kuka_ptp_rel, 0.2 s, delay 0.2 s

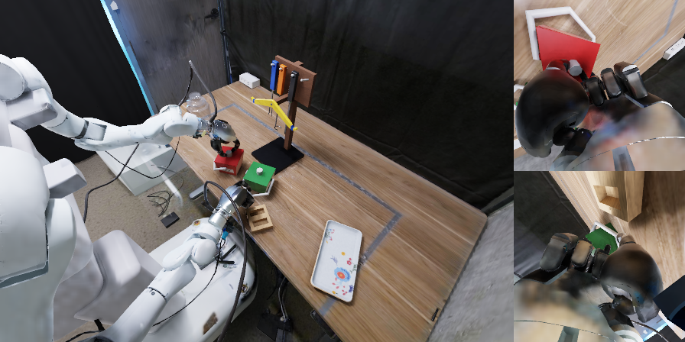R joints -91 -24 -20 -110 -111 -18 -17, 414 -101 41, 73 0 -68, -65 -32 -69, 23, tips -21 -145 243, -21 -178 243, -5 -142 145, 21 -138 143, 37 -147 131. L joints 52 33 42 -129 90 29 -66, 462 91 95, 2 10 -100, 99 14 4, 22, tips -42 151 229, -42 184 228, -20 154 132, 0 155 130, 15 166 116. Camera 142 -497 750, 40 50 -76, 77 -64 -1

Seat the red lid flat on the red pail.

R: GRIP(22.0)
L: PTP_REL {A1 0.00, A2 0.01, A3 0.01, A4 -0.03, A5 0.06, A6 0.02, A7 -0.04}
L: GRIP(0.0)
